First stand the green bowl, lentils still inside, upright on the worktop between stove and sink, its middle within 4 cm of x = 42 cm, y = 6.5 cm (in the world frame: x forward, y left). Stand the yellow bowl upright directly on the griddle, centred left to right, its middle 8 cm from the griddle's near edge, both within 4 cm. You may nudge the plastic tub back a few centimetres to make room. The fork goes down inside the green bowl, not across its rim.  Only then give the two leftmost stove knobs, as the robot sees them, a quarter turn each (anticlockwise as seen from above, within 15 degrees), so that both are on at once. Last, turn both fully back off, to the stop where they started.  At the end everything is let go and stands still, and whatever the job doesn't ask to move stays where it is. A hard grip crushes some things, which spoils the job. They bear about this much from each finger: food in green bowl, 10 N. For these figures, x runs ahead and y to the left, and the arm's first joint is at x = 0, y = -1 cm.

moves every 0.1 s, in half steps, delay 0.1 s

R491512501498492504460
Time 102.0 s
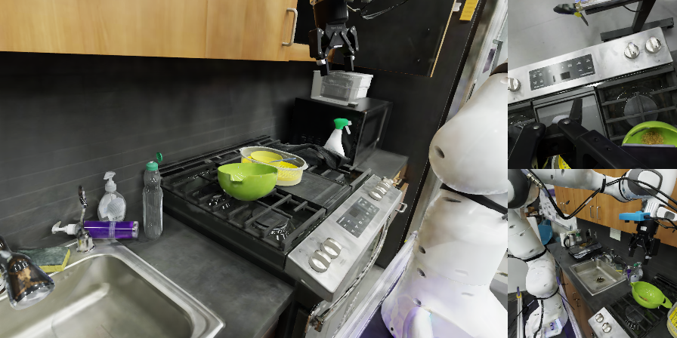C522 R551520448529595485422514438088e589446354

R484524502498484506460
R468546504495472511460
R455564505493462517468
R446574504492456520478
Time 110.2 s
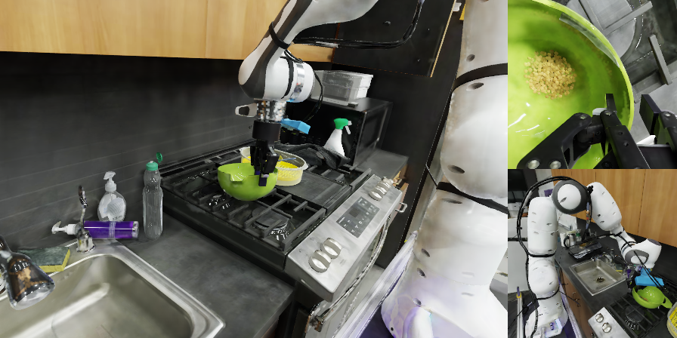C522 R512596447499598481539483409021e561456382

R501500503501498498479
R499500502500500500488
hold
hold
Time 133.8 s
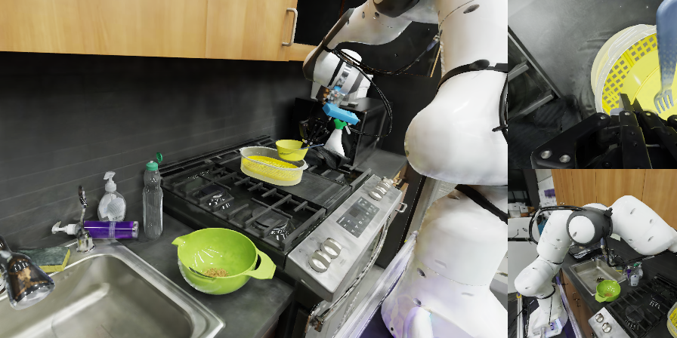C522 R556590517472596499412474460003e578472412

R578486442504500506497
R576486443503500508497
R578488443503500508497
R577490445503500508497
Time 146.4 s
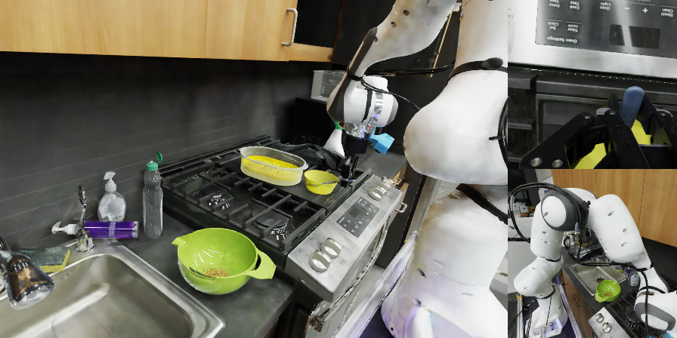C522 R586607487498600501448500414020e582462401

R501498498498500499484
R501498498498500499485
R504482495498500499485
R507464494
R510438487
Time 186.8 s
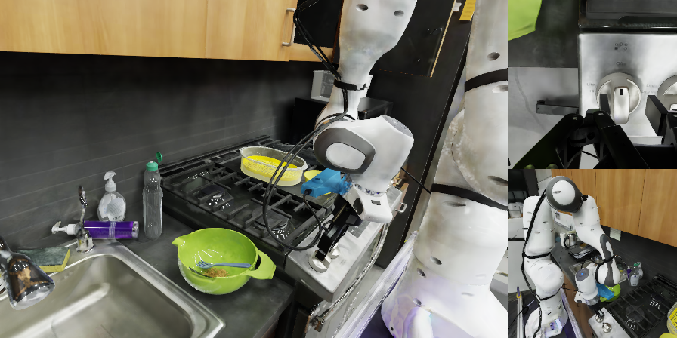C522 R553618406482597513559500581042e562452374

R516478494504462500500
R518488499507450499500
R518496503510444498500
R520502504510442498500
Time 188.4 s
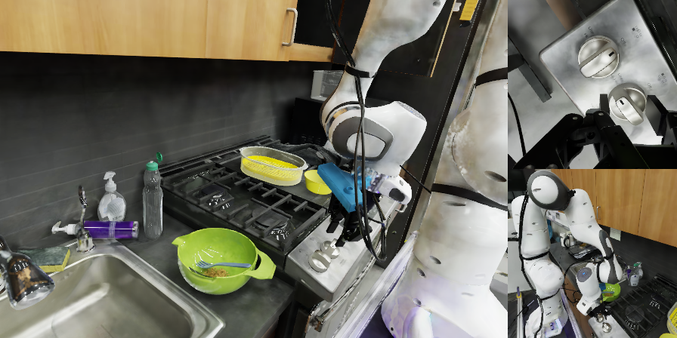C522 R560612413482597514465480592042e572449372

R515518511508440497500
R512520512508440497500
R511520511508440497500
R511522511508442497500
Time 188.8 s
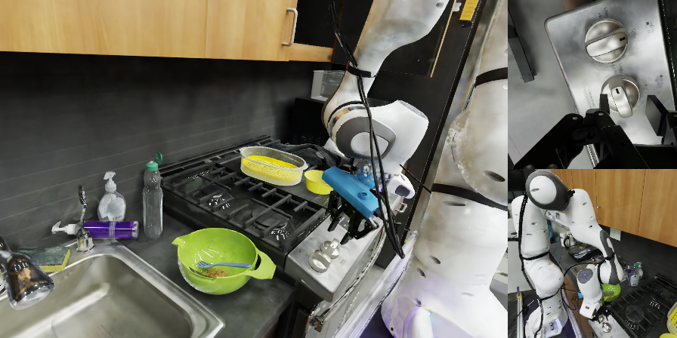C522 R563612416482597515441477578042e573449372

R508524506504456500500
R510526506503456499500
R511528509503450497500
R510528506501460498500
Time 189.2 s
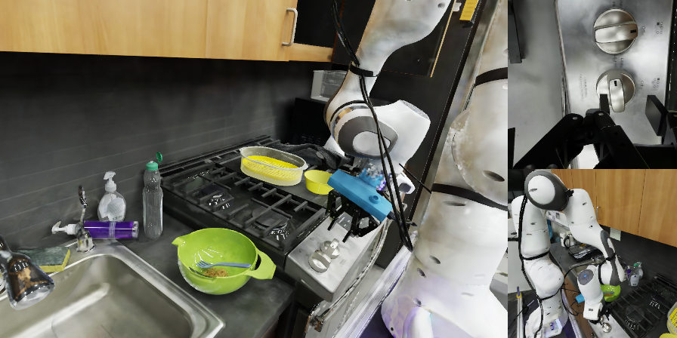C522 R563612418481597516425475562042e574449372

R508528501498472499500
R508528497497482501500
R507526494496486500500
R505526493495490502500
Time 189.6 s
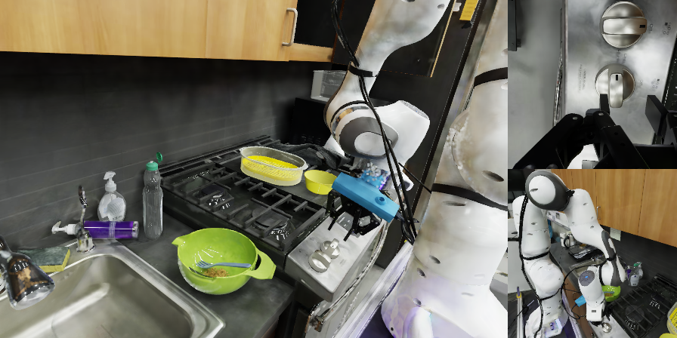C522 R564612419481597516419475553042e573450373

R505524493495492502500
R505522493495494502500
R504518495
R502512496
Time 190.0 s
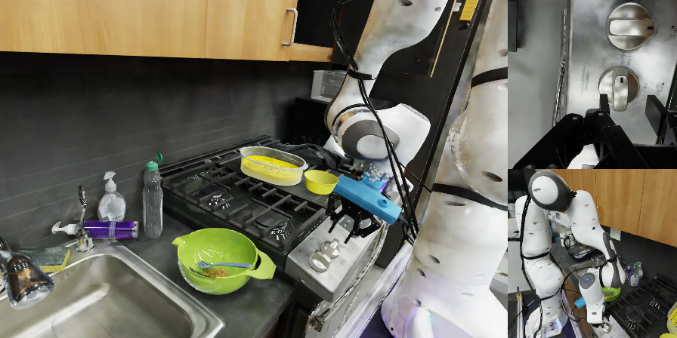C522 R565614418480597514417476551042e571450374

R498506499
hold
R497496501
R496496500
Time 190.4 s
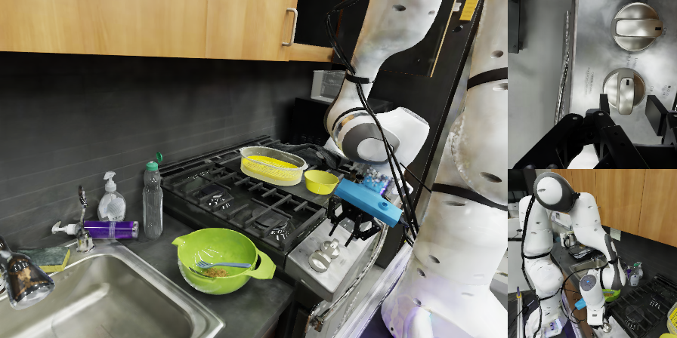C522 R565616418480597512417476550042e568451376

R496496498
R496496498
R496496498
R496496498
R496496498
R496496498
R496496498
R499496497
hold
R502498496
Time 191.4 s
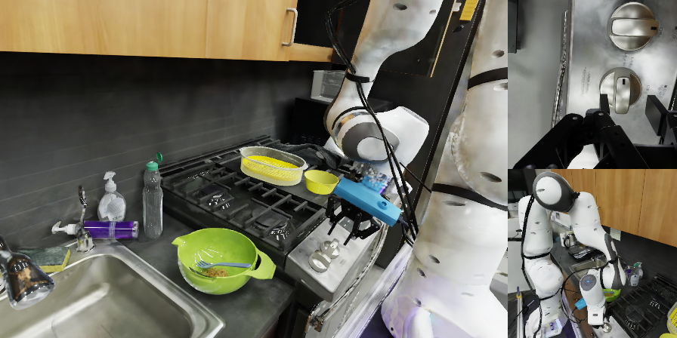C522 R564615419479597513417475550042e569451376

R504500495
R504500495
R503500497
hold
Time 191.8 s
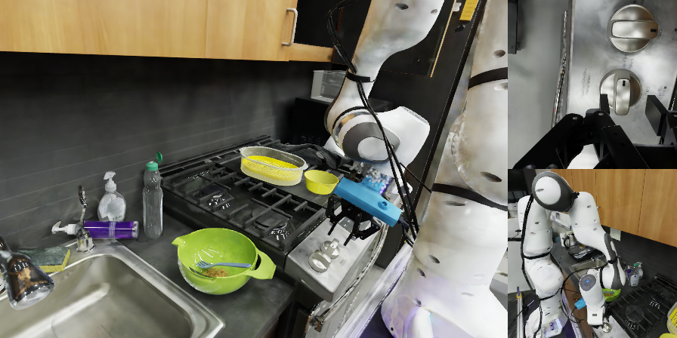C522 R564616418479597513417475550042e569451375

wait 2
R500508504
R498516506
R498522506
R495528507
R492532508
R491536511
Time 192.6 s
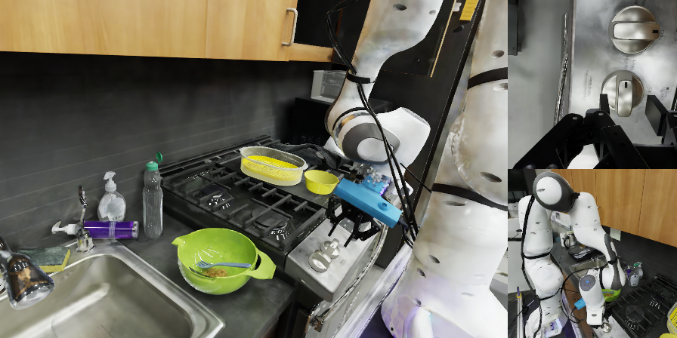C522 R564616418479597513418475551042e568452376

R491536511
R491534511
R494530510
R494524508
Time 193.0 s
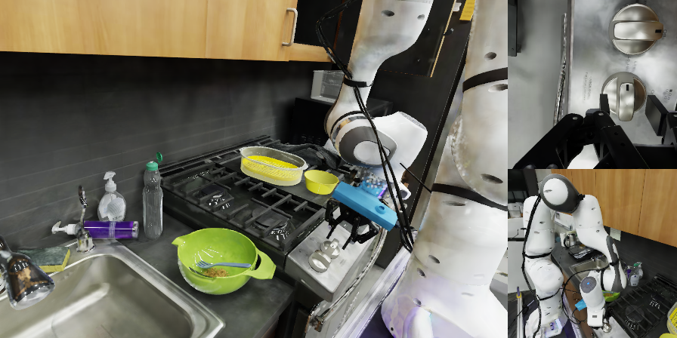C522 R564619418479597512418476552042e564453378

R492520508
R493518506
R491516505
R494516504
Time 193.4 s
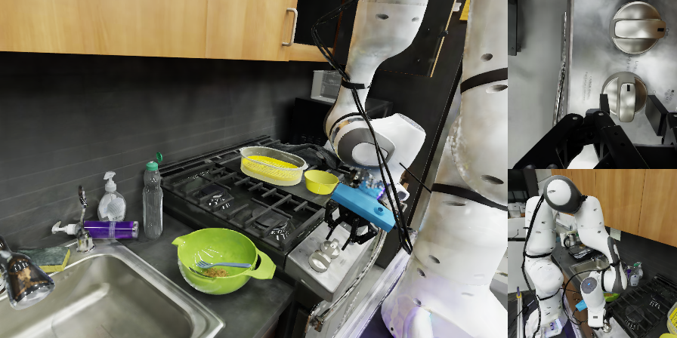C522 R563620419479597513418475551042e562454379

R497512503
R499508502
hold
hold
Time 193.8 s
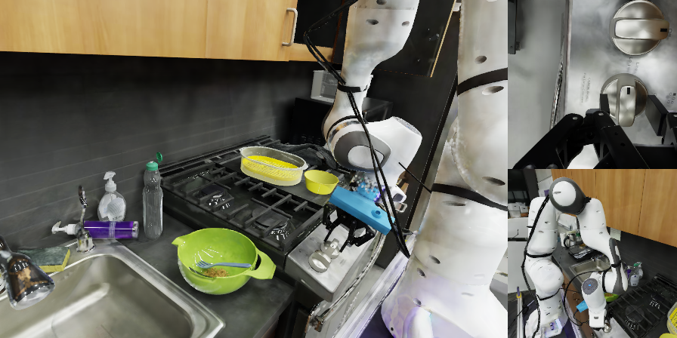C522 R563622419480597513417476550042e559456380

hold
R498496499
R498496499
R498496499
R498496499
R498496499
R498496499
R498496499
R498496499
R498496499
R501496498
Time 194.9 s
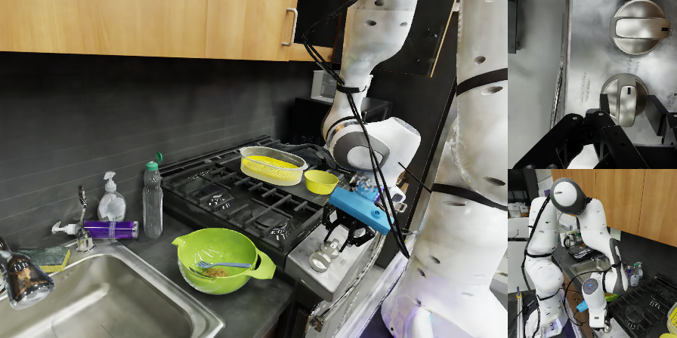C522 R563622420480597513417476550042e558456380

R502498496
R503498497
R503498497
hold
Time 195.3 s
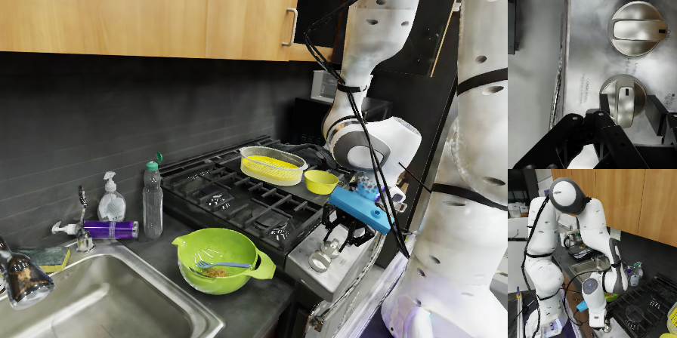C522 R563621419479597513417476550042e559455380

hold
R504500502
R504500502
R504500502
R504500502501500498460
R503500503501500498460
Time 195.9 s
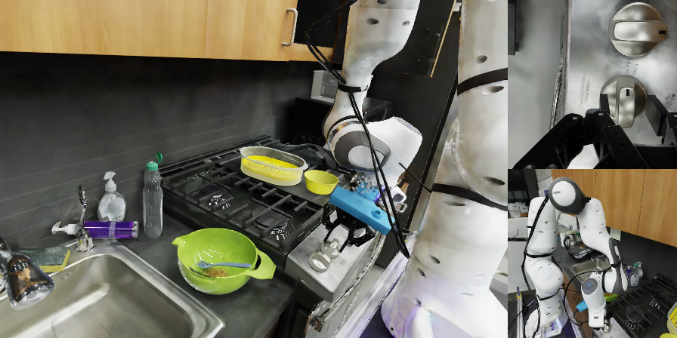C522 R563621419479597513417476551040e559455380

R503500503501500498461
R503500503501500498471
R503500503498510499480
R501500503497522503482
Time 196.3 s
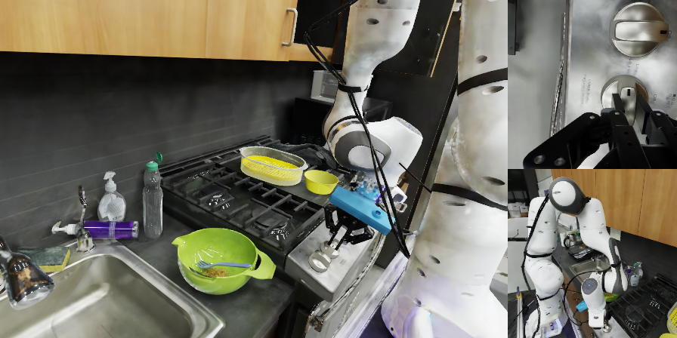C522 R563621419479597513417476551018e559455380

R501500503491546505482
R501500503486566507482
R501500503480590511490
R501500503478604512490
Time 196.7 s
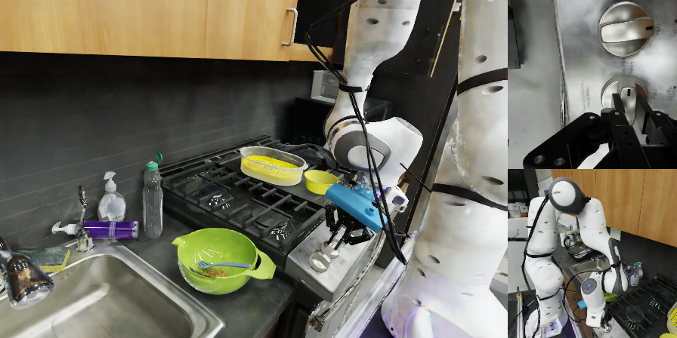C522 R563621419479597513431476568018e560455380

R501500503475618513490
R501500503472626515490
R502500501472626515490
R502500501471624512490
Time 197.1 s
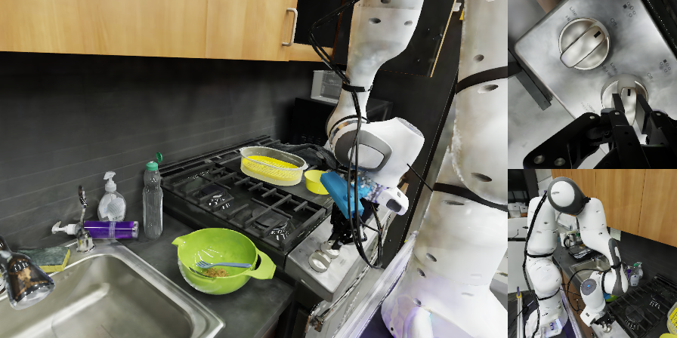C522 R563621419478597513482483597018e562455381

R502500501474614511490
R502500501476604510490
R502500501480584507490
R503500499483568504490
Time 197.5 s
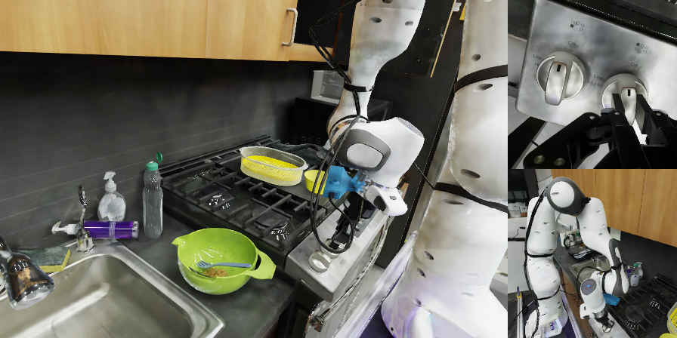C522 R563621419478597513542497591018e563455382

R503502499488544502490
R503502499494526500490
R503502499496514498490
R503502499497512497490
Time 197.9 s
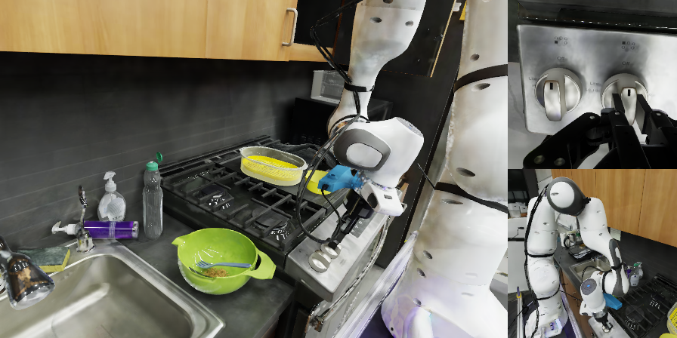C522 R563621419478597513554501584018e563455382

R503502499497510497490
R503500499497510497532
R503500499497508497532
R505488498496506498532
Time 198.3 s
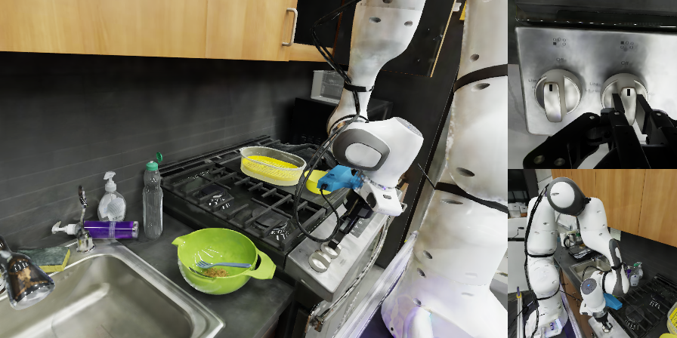C522 R564621419480597513558501582027e564455382

R500476496497500501523
R499458497499498502514
R497444497501494503505
R485432515500494504500
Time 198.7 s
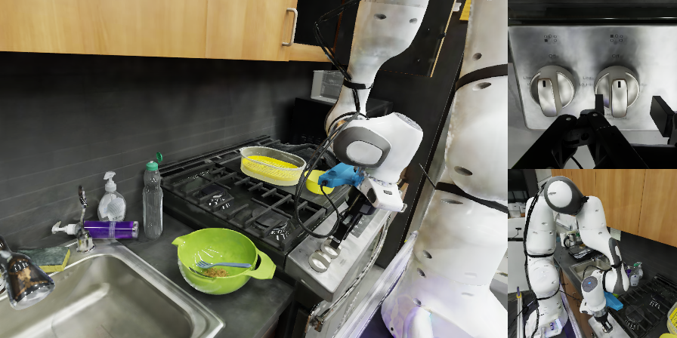C522 R566618420483598513560500580051e567453379

R470422535501494507500
R469440528501494507500
R472462510501494507500
R481484488498494506500
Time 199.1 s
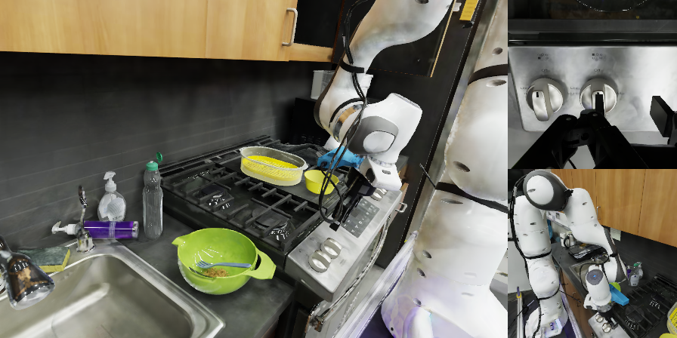C522 R564609427482597515561499580051e575449373

R490498478496492505500
R491504479495492502500
R492506482497492503500
R491504485497492503500
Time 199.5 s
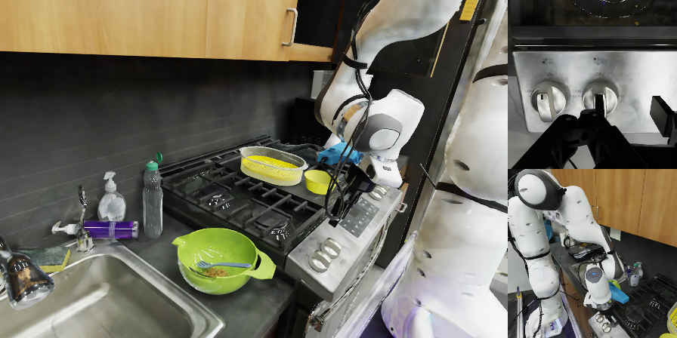C522 R564608426482597514560500580051e578448370

R489502491497494503500
R487502495498496504500
R489500495
R493500497
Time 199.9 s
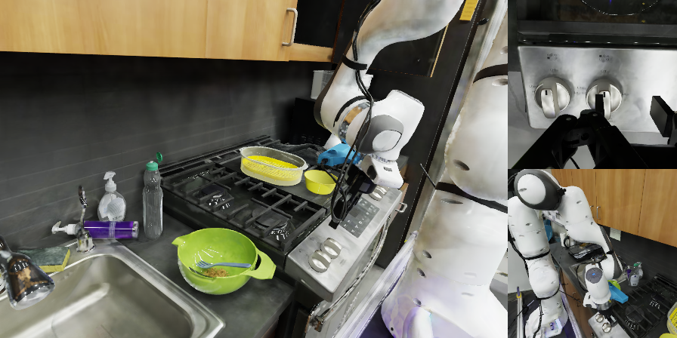C522 R563608425481597513558501581051e578448370

R496500498
hold
hold
hold
hold
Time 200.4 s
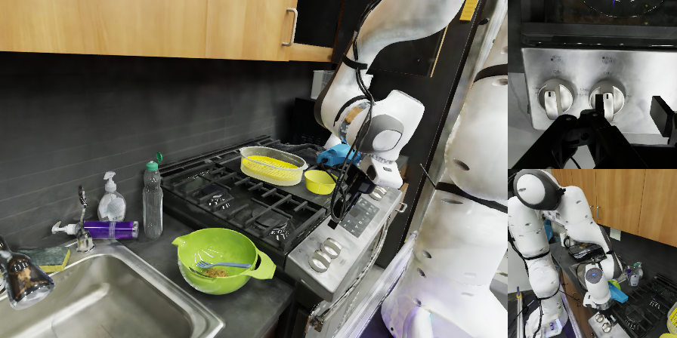C522 R562608424480597513558501581051e578448369

hold
hold
hold
hold
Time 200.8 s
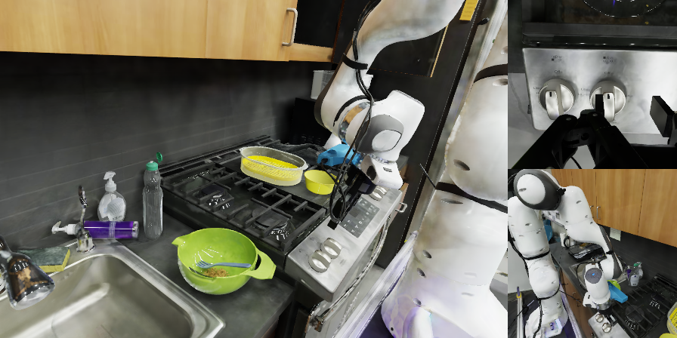C522 R562608424480597513558501581051e578448369

hold
R500500504
R500500504
R500500504
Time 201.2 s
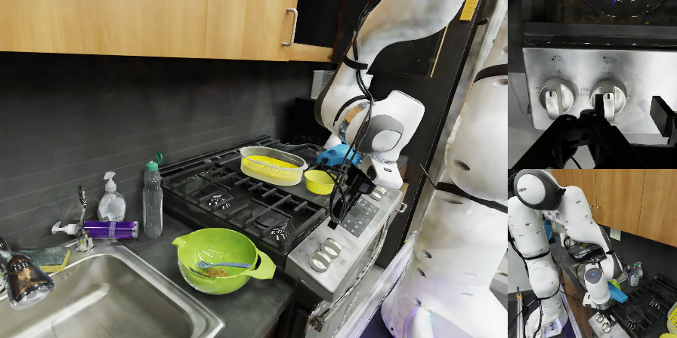C522 R562608424480597513558501581051e578448369

hold
hold
hold
hold
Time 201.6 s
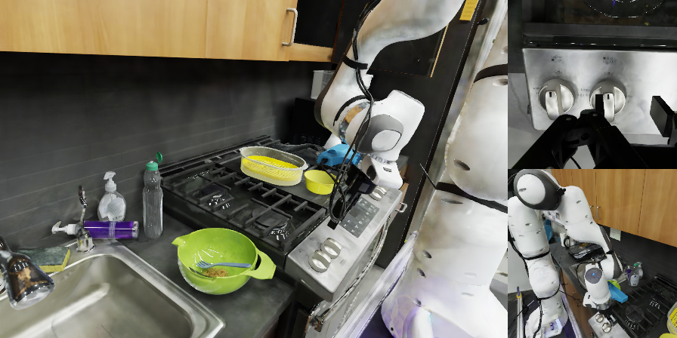C522 R562608424480597513558501581051e578448369

done
